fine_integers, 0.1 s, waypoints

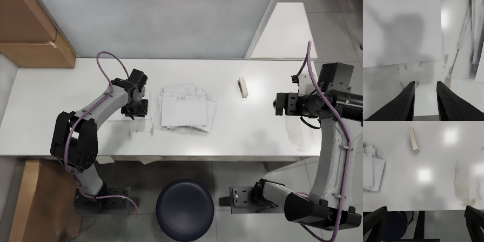R 276 -356 310, 44 0 -90, -2 -100 -2, 90. L 339 178 81, 6 -3 -100, -5 -100 2, 26. Camera -28 8 952, 36 -2 -93, -1 -100 1
27561,-35584,31020,-30487,385,-7127,8960,33873,17797,8056,31146,-837,994,2551

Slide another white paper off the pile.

27555,-35581,31024,-30486,385,-7127,8960,34247,14257,8759,31367,-134,901,2562
